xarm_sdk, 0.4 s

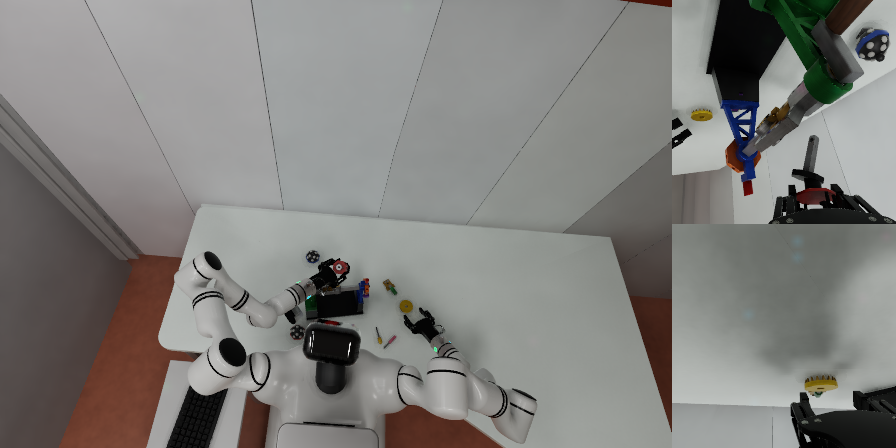R 308 -273 40, 75 43 -50, -50 87 0, 57. L 382 1 227, 67 -64 -37, 73 64 21, 42. Camera -161 6 1423, 51 2 -86, 8 -100 3
right.set_servo_cartesian([307.5, -272.7, 39.8, -179.6, 60.2, -149.8])
right.set_gripper_position(780)
left.set_servo_cartesian([382.4, 1.2, 227.1, 150.1, 64.6, 103.8])
left.set_gripper_position(573)

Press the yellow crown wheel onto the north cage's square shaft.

right.set_servo_cartesian([327.3, -262.3, 28.2, -180.5, 60.4, -150.1])
right.set_gripper_position(783)
left.set_servo_cartesian([382.4, 1.2, 227.1, 150.3, 64.6, 104.0])
left.set_gripper_position(0)
